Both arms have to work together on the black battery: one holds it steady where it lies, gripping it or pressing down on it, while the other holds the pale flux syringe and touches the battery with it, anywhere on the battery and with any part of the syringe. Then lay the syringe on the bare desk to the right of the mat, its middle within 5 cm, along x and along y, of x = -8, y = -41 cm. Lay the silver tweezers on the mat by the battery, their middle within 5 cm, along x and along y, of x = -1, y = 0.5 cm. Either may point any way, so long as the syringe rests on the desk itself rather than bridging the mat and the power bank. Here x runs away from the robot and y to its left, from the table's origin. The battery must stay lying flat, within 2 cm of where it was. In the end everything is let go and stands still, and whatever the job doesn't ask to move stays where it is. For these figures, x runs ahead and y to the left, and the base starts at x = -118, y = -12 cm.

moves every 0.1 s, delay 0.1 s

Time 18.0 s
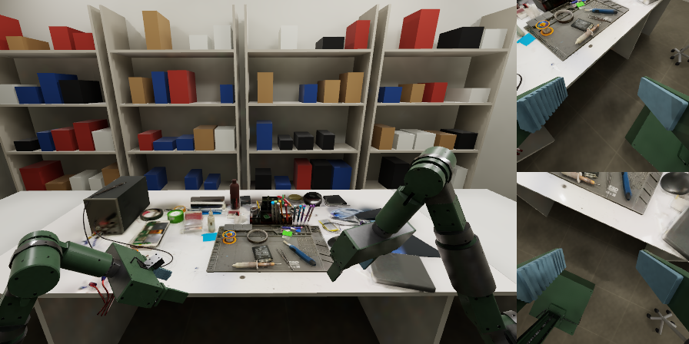C518 R549604369483591539592500540086e605607330 L448616371554571546565500424086e380636309 E500519

B519504500
B519503500
B519503500
B519503500
B520503500
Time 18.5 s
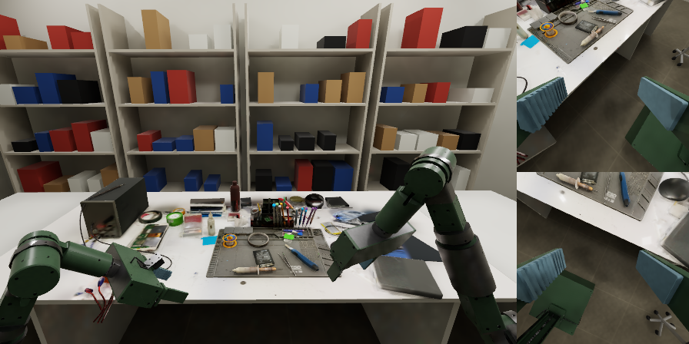C518 R554596369482591538591500541086e610599331 L453608371553571546565500424086e385628308 E500519

B520504500
B520504500
B520504500
B519503500
B519503500
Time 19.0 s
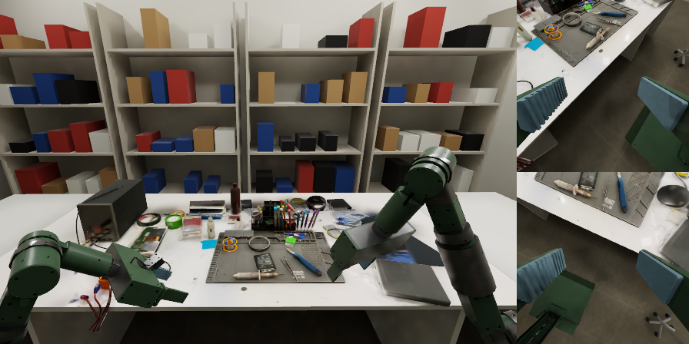C519 R550599370483591539592500540086e606602331 L450611373554571545564500423086e381631311 E500519

B519503500
B519504500
B519504500
B519504500
B520503500
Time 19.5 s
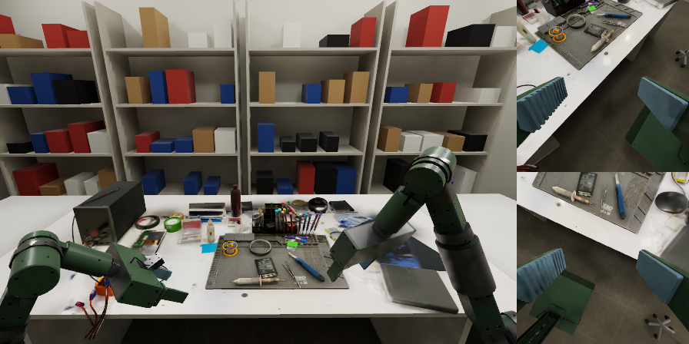C519 R549603370482591538591500542086e606606332 L449615371553571546566500425086e381635308 E500519

B520503500
B520503500
B520503500
B519504500
B519504500
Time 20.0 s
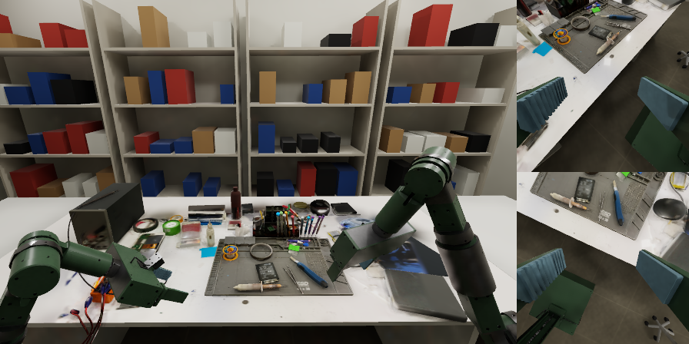C518 R553602368483591539592500540086e609605329 L452614370554571546565500424086e383634307 E500519

B519504500
B519504500
B519503500
B520503500
B520503500
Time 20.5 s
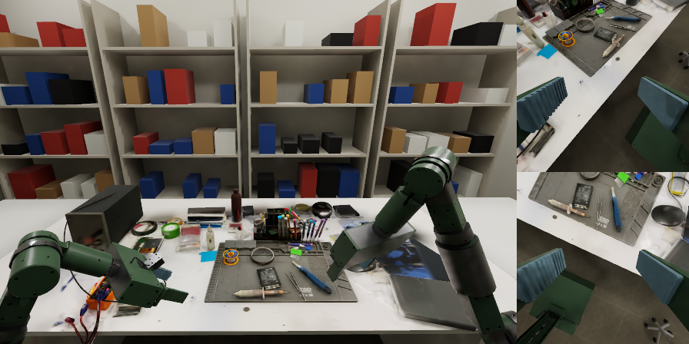C519 R549603369482591538591500542086e605607331 L448615370553571547566500425086e381636306 E500519

B520503500
B519504500
B519504500
B519504500
B519503500
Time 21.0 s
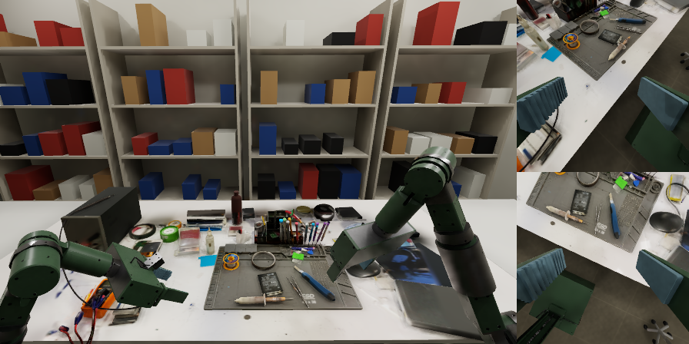C519 R551597372482591538591500542086e607600335 L450609373553571547566500425086e383629309 E500519

B520503500
B520503500
B520504500
B519504500
B519504500
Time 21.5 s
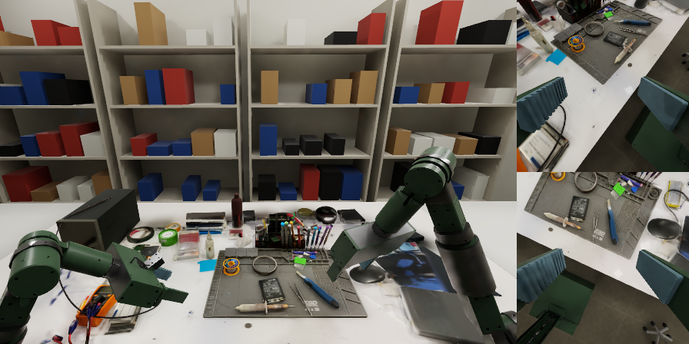C519 R552601368483591539591500541086e608605329 L451613370554571546565500424086e383634307 E500519

B519503500
B519503500
B520503500
B520503500
B520504500
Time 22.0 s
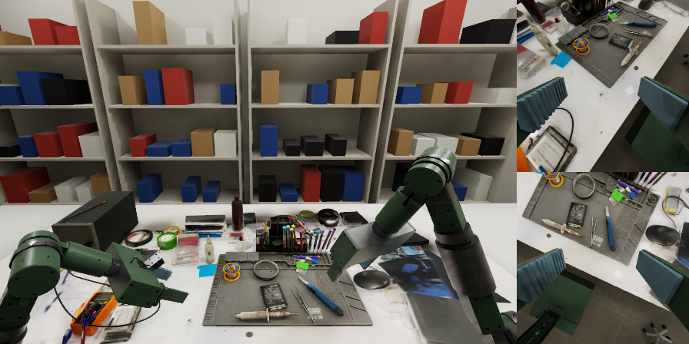C519 R551600369483591539591500541086e608603330 L451612371554571546565500424086e382632308 E500519

B519504500
B519504500
B519504500
B519503500
B520503500
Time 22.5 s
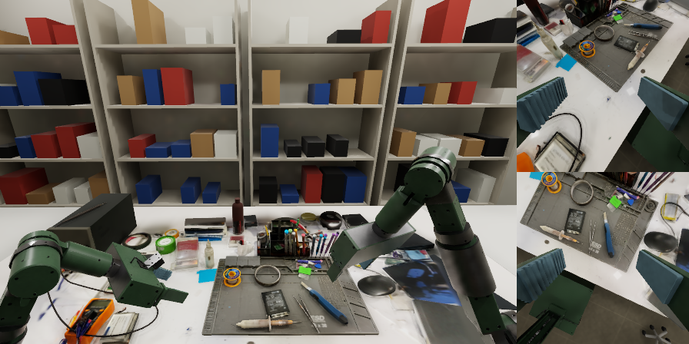C518 R552595371482591538591500541086e609598332 L452607372553571546565500424086e384627308 E500519

B515502500
B510502500
B505502500
hold
hold
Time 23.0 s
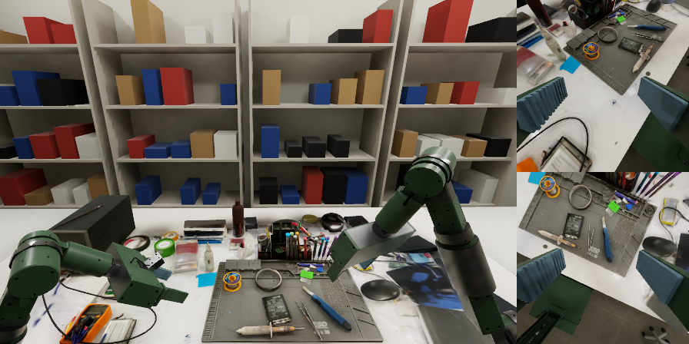C519 R550600369482591538591500541086e606604331 L449612371553571546565500424086e381633308 E500519

hold
hold
R494501500500497500460
R489504500500493500460
R487505500501491501465
R487505500501492501483
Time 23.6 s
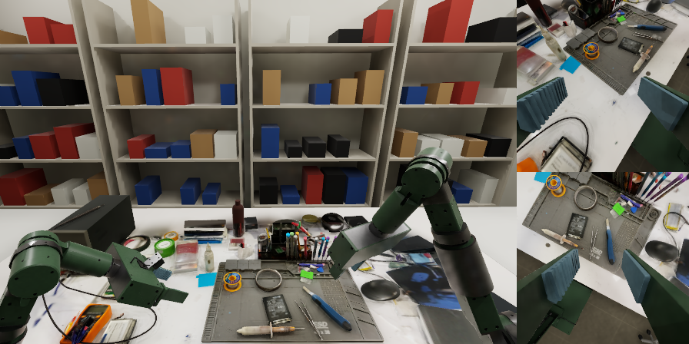C519 R546601369478590538587500550040e606605331 L450612371553571546565500424086e381633308 E500519

R487505499500492501493
R487505499500491501500e503501499
R487505500500491501500e504500499
R492503501500495500500
R492503500501495500500
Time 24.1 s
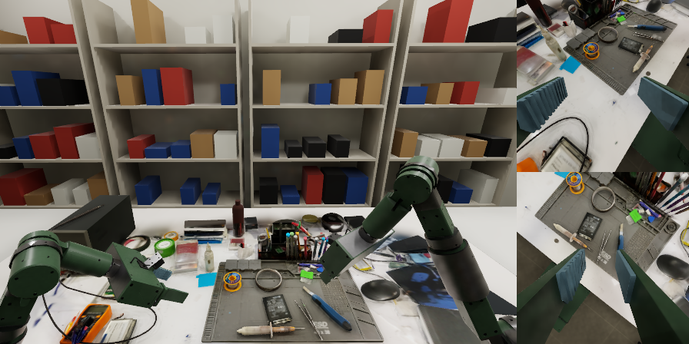C519 R540604369472590534580501561036e606606330 L450612371553571546565500424086e381633308 E500519

R489505500501492501500
R488505500500492501500
R487505500500492501500
R491503500500494501500
R492504500500495500500
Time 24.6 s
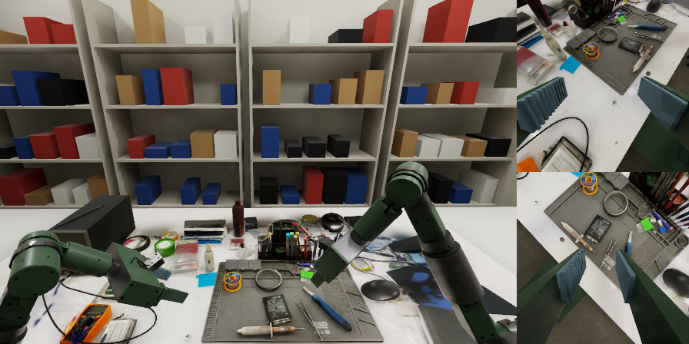C519 R534606369466589531570502571036e605608329 L450612371553571546565500424086e381633308 E500519

R489505500501493500500
R487506499501491501500
R487506499500491501500e490508497
R492504500500495501500e489507497
R491504500500495501500
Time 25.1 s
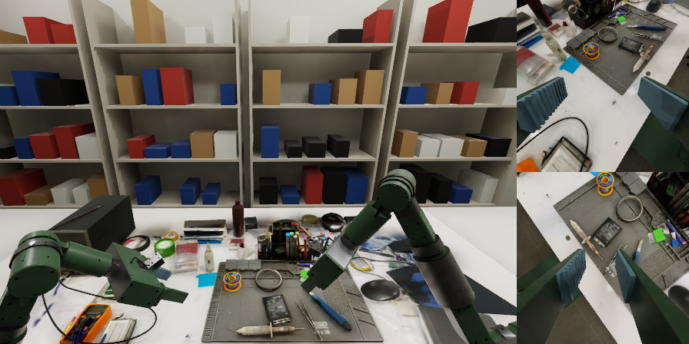C519 R528609369462588527560502580036e602610328 L450612371553571546565500424086e381633308 E500519

R489505500500492501500
R487506500500491501500
R487506500500492501500
R492504500500495500500e490505497
R492504499501494500500e489506497
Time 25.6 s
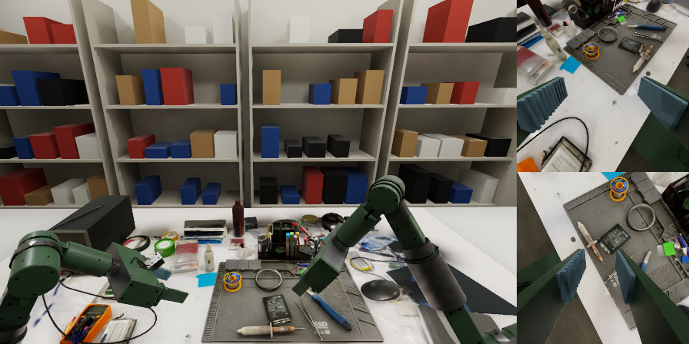C519 R522613369457588521547501588036e599613327 L450612371553571546565500424086e381633308 E500519

R488505499501492501500
R487507500500492501500
R488507500500492501500
R492504500500495501500
R492504500500495501500e489505497
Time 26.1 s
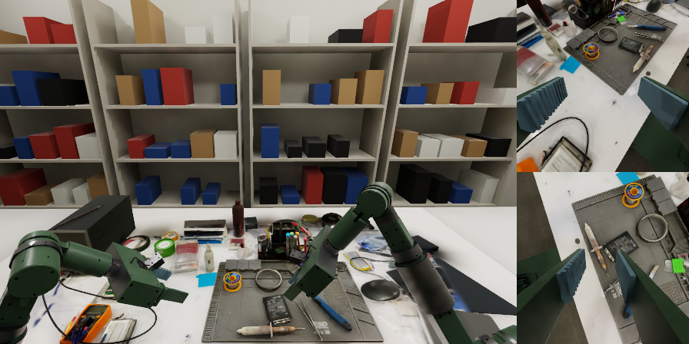C519 R517615369453587517536502593036e596615327 L450612371553571546565500424086e381633308 E500519

R490506499501492501500e486506496
R488507499500491501500
R488507500500492500500
R492504500500495500500
R492505500500494501500
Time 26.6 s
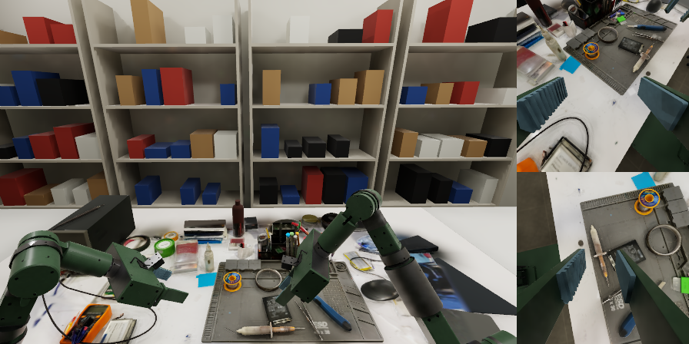C519 R512619369451586510523502597036e591617325 L450612371553571546565500424086e381633308 E500519

R490507500501492501500e488505496
R489508499501492501500e485506496
R488508499500492501500
R492505500500495500500
R494505500500495500500
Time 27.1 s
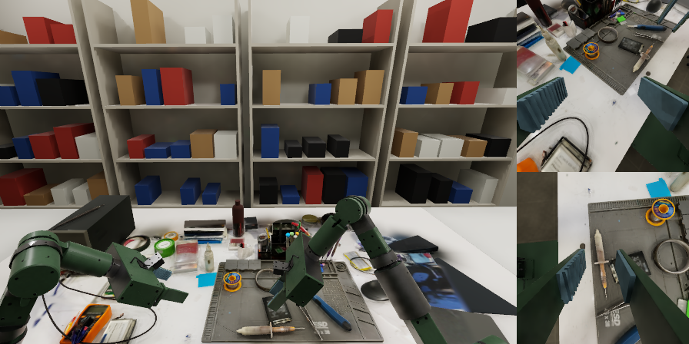C519 R507623369448586504508501600036e586618324 L450612371553571546565500424086e381633308 E500519

R492508500500494501500
R492508500500494501500e488505495
R492507499500494501500e486505495
R492507499500495501500
R494505500500496500500
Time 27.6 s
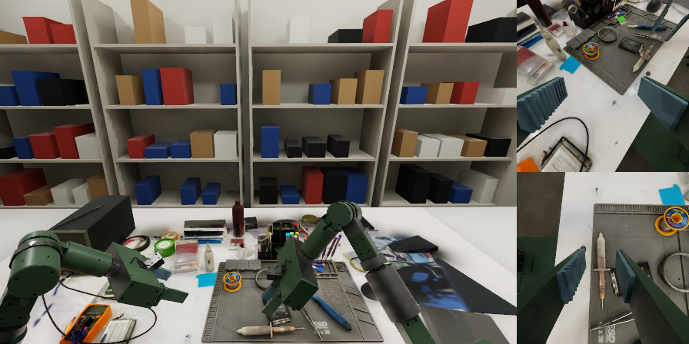C519 R503627369447585499498500600036e583619323 L450612371553571546565500424086e381633308 E500519

R496505500
R497506500
R497506500e492506494
R498506500e491507494
R498505499
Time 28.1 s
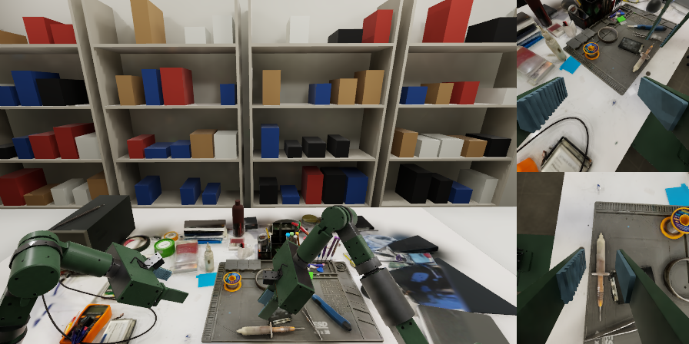C519 R501630369447585498496500600036e581621322 L450612371553571546565500424086e381633308 E500519

R498504500
R498504500
R498504500
R498504500
R498504500e492505495
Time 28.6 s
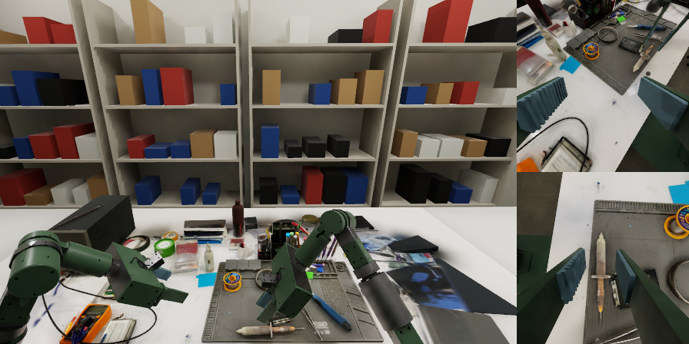C519 R500632369447585498496500600036e579622320 L450612371553571546565500424086e381633308 E500519

R499504500e491505494
R498504500
R498504500
R498503500
R499504500
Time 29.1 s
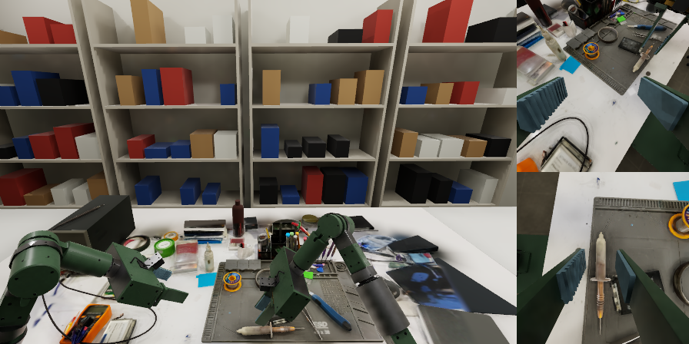C519 R499634369447585498496500600036e577624319 L450612371553571546565500424086e381633308 E500519

R499503500
hold
Re496501498
Re496502497
hold
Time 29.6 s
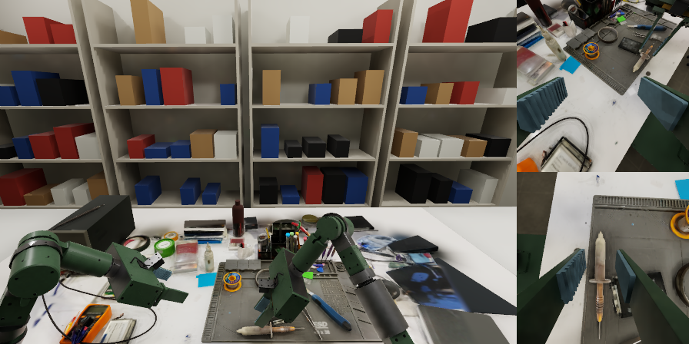C519 R499635369447585498496500600036e576625318 L450612371553571546565500424086e381633308 E500519

hold
hold
R500505500
R500511499
R501512499
R501513499
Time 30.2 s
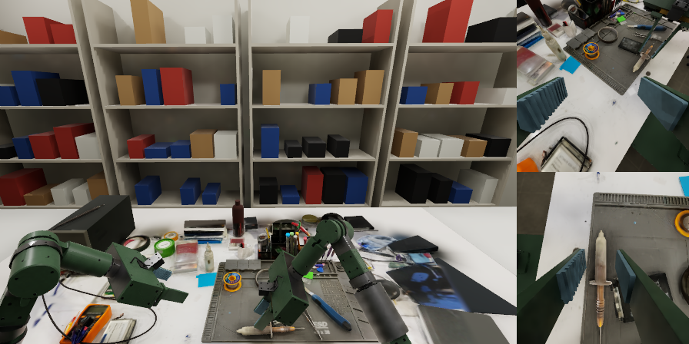C519 R499639368447585498496500600036e576627316 L450612371553571546565500424086e381633308 E500519

R500513499
R500509499501500500500
R501507500e496506493
R501510500e495506493
R499506500
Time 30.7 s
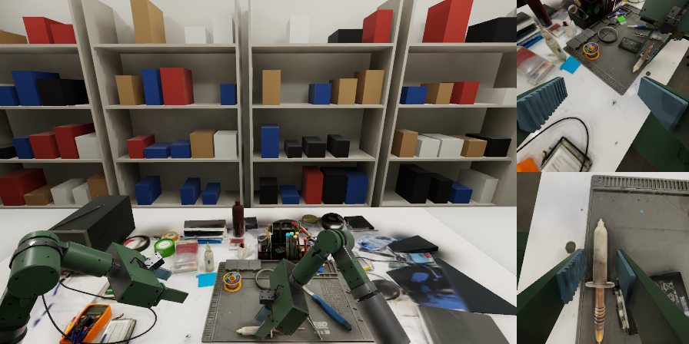C519 R499644368447585499496499600036e577630314 L450612371553571546565500424086e381633308 E500519

R500504500
R500506500
R500504500500500500465
R500500500500500500465
R500500501500500500480
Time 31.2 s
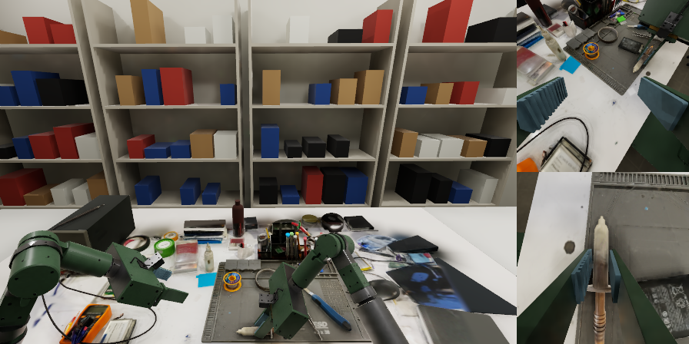C519 R499646368447585498496499600017e576631313 L450612371553571546565500424086e381633308 E500519

R501500501500500500484
R501500500500500500484
R500500500500500500484
R500494500
R500488500
R500486500
R500486500
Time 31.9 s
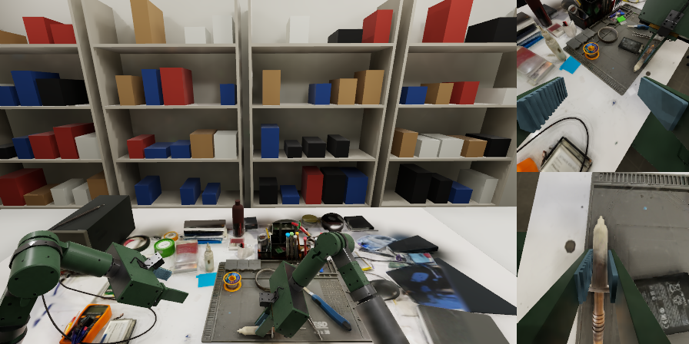C519 R499644368448585498496500600017e576630314 L450612371553571546565500424086e381633308 E500519

R500485500
R499484500
R499491500
R500497500e495500499
Re495500498
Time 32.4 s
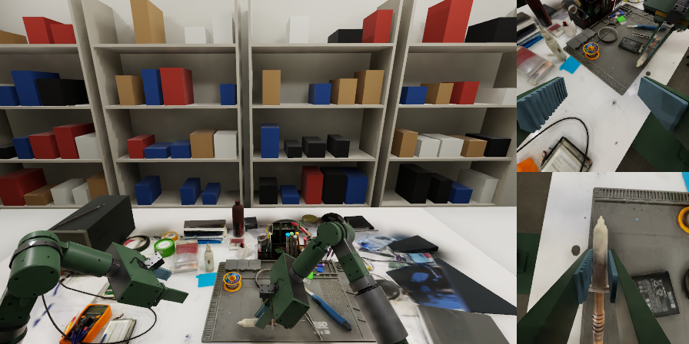C519 R499638369447585498496500600017e575627316 L450612371553571546565500424086e381633308 E500519

hold
hold
hold
R502499501 L506501502500503500460
R504499502500501499490 L511502504500505500460
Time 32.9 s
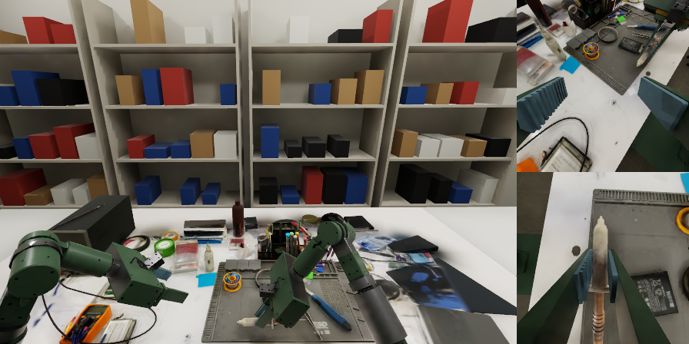C519 R500638368447585498496500600017e574627315 L451613371554571545563500423061e382632308 E500519

R504500502 L513502505499505500460
R504500502500501499490 L513502504499505500460
R503500501 L510501503500504500461
R504500502500502499490 L510501504500504500479
R505499502 L512502504500505500500
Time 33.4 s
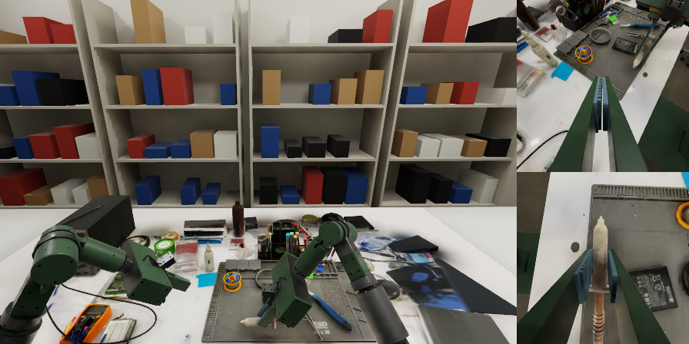C519 R502638369449586499499500600017e575627316 L457615374558572539556500417000e384631310 E500519

R505499502499502499490 L513502504500505500500
R504499503 L513502504500505500500
R504500503500502499490 L513502504500505500500
R505500502 L513502504500506501500
R504500501500501499490 L510501503500504501500
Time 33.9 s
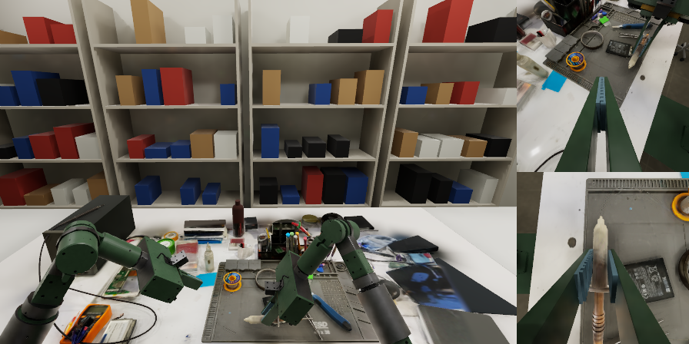C519 R504638370450587500502501600017e576627316 L464616376561572533548500412000e387629313 E500519

R504500502499502498490 L510501504500504500500
R504500502499503498490 L512503504500505500500
R504499502500503499490 L513503504500505500500
R505499502500503498490 L514502504500505500500
R505500503500503498490 L513502504500505500500
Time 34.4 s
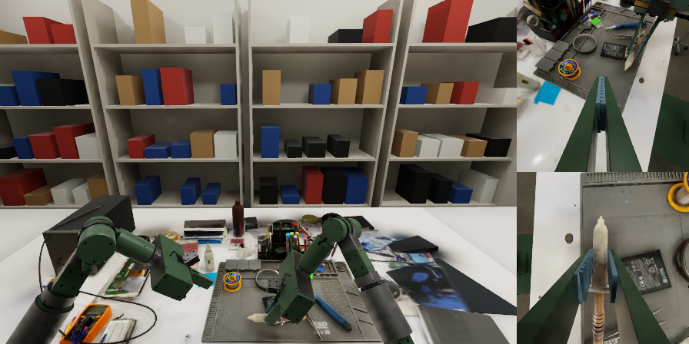C519 R506638371453588502507501600017e576626317 L470618378563572528541500409000e389628315 E500519

R504500503500503498490 L513503504500505500500
R504499501 L510502503500504500500
R504499501499502499490 L510502503500504500500
R504500502499503498490 L512503504500505500500
R504500503500503498490 L513503504500505500500
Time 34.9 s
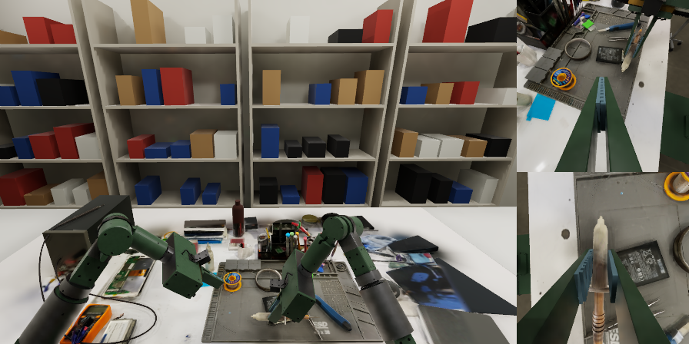C519 R508638373456590504511502599017e577626317 L476619380565572522532500405000e393626317 E500519

R505500503500503498490 L513502504500505500500
R505500502499503498490 L512502505500505500500
R504499502499503499490 L513503504500505500500
R503499502 L510502503500504500500
R504500502500502498490 L510502503500504500500
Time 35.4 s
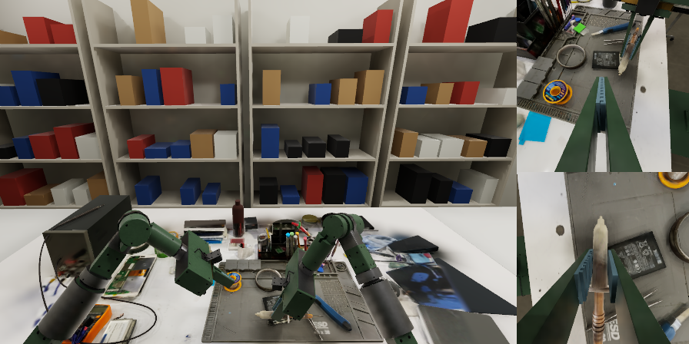C519 R510639374458591505516502599017e577625318 L482621382567573516524500403000e397623320 E500519

R505500502500503498490 L511504504500505501500
R505499502500503498490 L512504504500505501500
R505500502499503498490 L513503504500505500500
R504500502499503498490 L513503504499505500500
R504500502500503498490 L513503504499505500500
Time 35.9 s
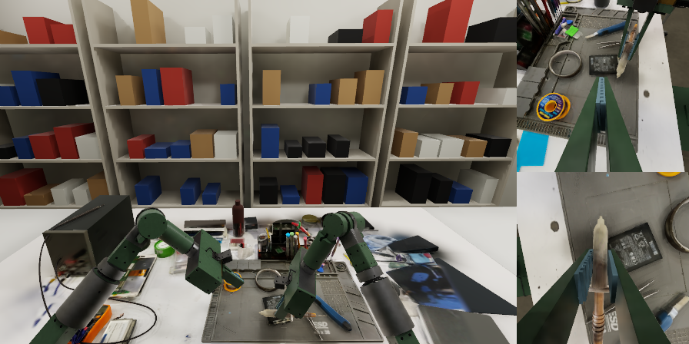C519 R513639375463593507522502597017e577624319 L489624384567573509513500401000e401619323 E500519

R504499502 L510503503500504500500
R504499502500502499490 L510503503500504500500
R504500502499503498490 L511505504500505500500
R505500502499503498490 L512505504500505500500
R505500502500503498490 L513505504500505500500
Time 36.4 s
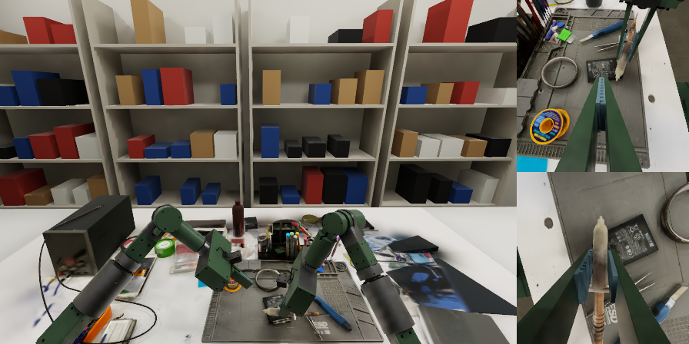C519 R516639376466594508527502596017e578624319 L495627386568573503505500400000e405616325 E500519

R504500502500503498490 L512505503500505500500
R504500503500503498490 L512505503500506500500
R504500502 L509503503500504500500
R504500502499502499490 L509504503500502500500
R504500502499503498490 L510507503
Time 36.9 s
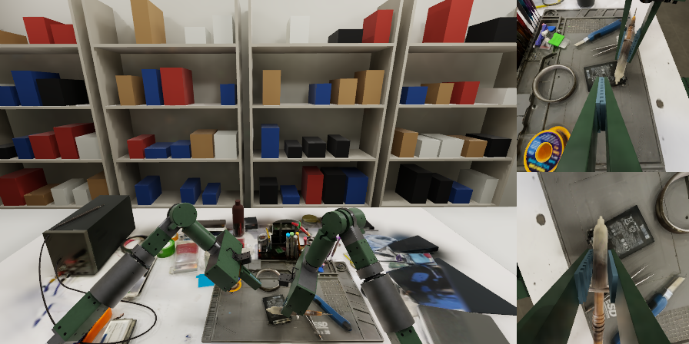C519 R518639377469595509531501595017e578623320 L500629388568574498497500400000e410613327 E500519

R505500502500503498490 L511508503500502500500
R504500502500503499490 L510507503
R504500502499503499490 L509506503500502500500
R504500501499502498490 L508506503
R503500501500502498490 L508505503
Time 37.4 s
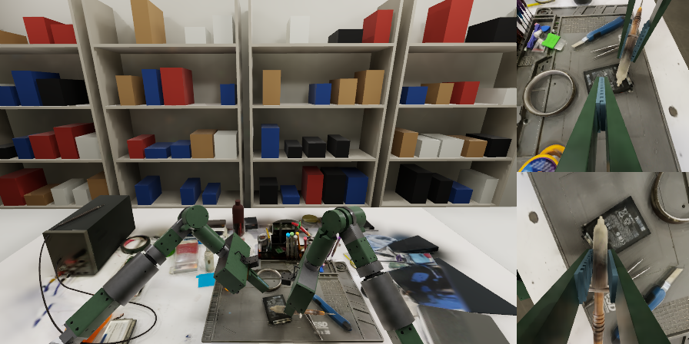C519 R520639378472596509536501593017e578622320 L505634389568574496494500400000e414611328 E500519

R503500502 L507505502500501500500
R502500501500501499490 L505503501
R502500501500502499490 L503503501
R502500501 L502505501
R502500501500501499490 L502506501
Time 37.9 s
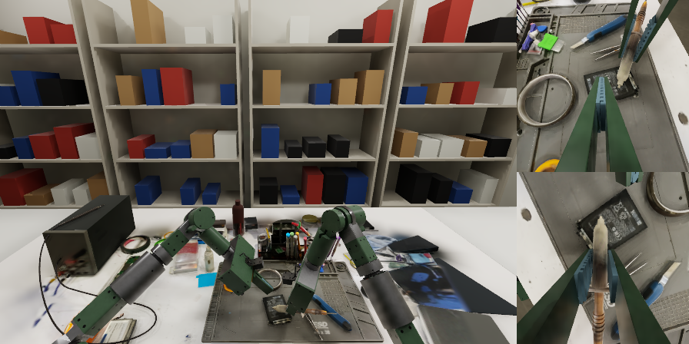C519 R521639379475596510538500592017e578622321 L507636390568573495493500400000e416611328 E500519

R502500501499502499490 L502505501
L502504500
R501500500e496501498 L502504500
R501500501500501500490e496502498 L501504500
R501499501 L501504501
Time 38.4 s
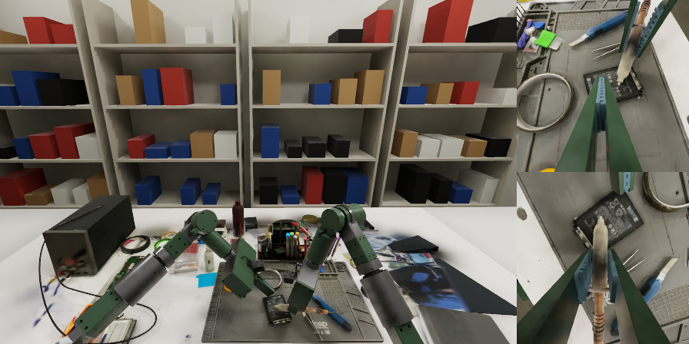C519 R522639379476596510541500591017e578622321 L508639391568573495493500400000e417611327 E500519

R501501500500501499490 L501504501
R502501500 L502504500
R502500501500501499490 L502504500
L502504501
R501500500500501499490 L501504501
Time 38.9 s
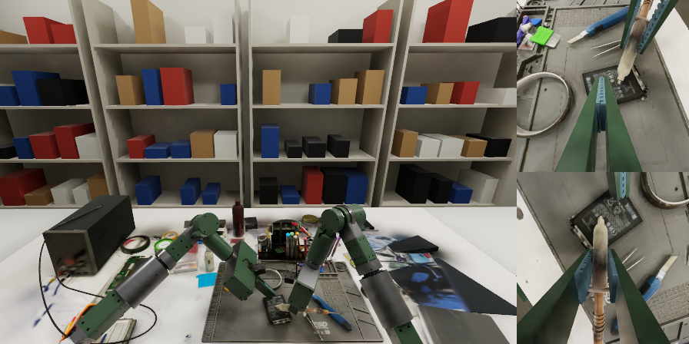C519 R523640380477597511542500591017e578622321 L509641391568573495493500400000e417612327 E500519

R501500500 L501504500
R501500501 L501502500
hold
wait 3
L501502500
L500505500
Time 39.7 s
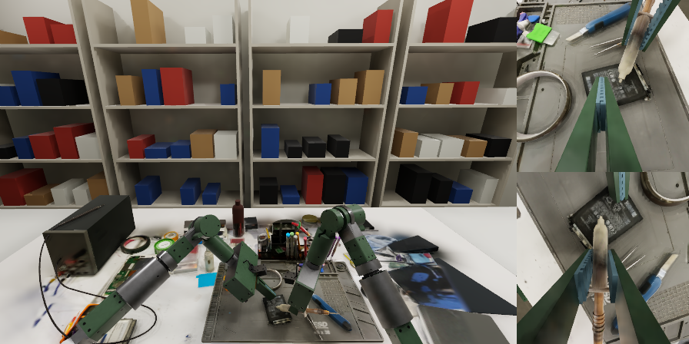C519 R523640380478597511542500591017e578622320 L509642391568573495493500400000e418612327 E500519

L500505500
L500504500
R501502499 L500504500
R501503499 L500504500
R501504500 L500503500
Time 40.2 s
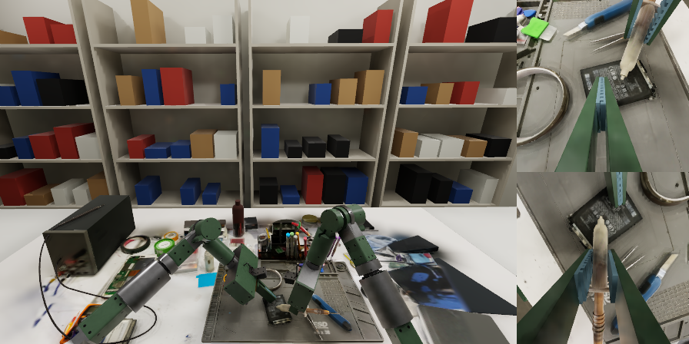C519 R523640380478597511543500590017e578622320 L509644391568573495493500400000e418613326 E500519

R501504500 L500503500
R501503500
R501504500
R501504500
R501504499
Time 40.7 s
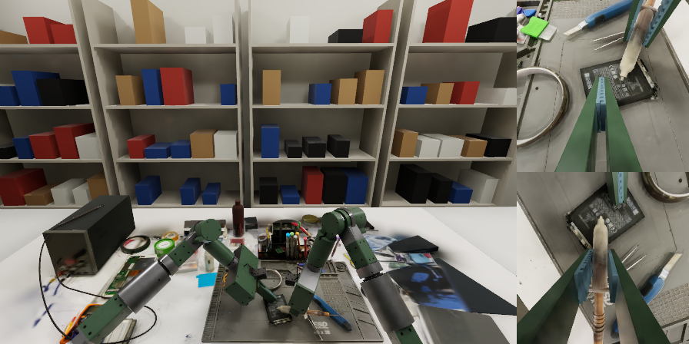C519 R524642380477597511542499591017e578623320 L510645391568573496494500400000e417613326 E500519

R501505499 Le496497502
R501504500 Le496497502
R501502500
hold
hold
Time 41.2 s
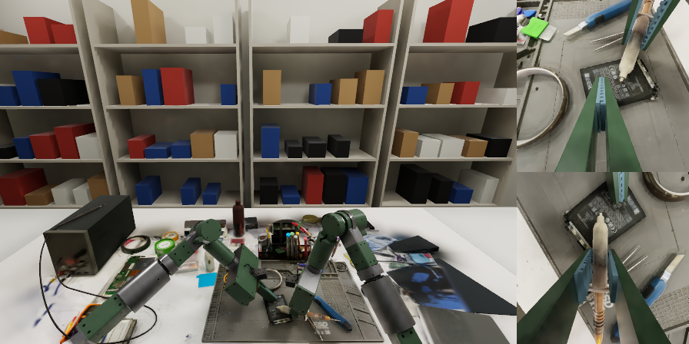C519 R524643380477597512543499590017e579624319 L510645391568573496493501400000e417613327 E500519

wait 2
R505497499500502500490 L498494499
R509493498500504500490 L496488498
R510492499500504500490 L495487499
R510491499500503500490 L495486499
R507493499 L497490500
